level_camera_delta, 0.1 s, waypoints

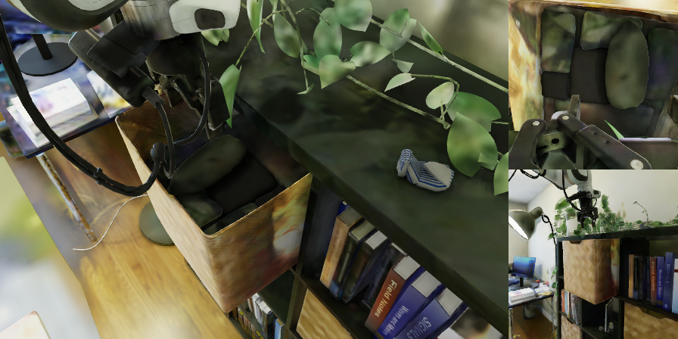R -89 383 426, 9 99 9, -68 -1 74, 87. Camera 778, 0 76 65, 100 0 0

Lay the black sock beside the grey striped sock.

R499516510501501496501
